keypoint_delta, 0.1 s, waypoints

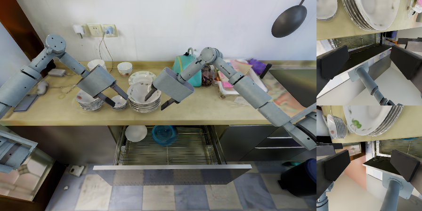R -14 471 445, -60 80 4, 80 60 -7, 88. L -191 472 461, 60 80 -5, 80 -60 -6, 88. Base. Head 0 48. Camera 665, 0 74 67, 100 0 0

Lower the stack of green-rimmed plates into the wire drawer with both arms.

R500501500504502499497497501 L500499500496503501503498501 B515502499 E500500
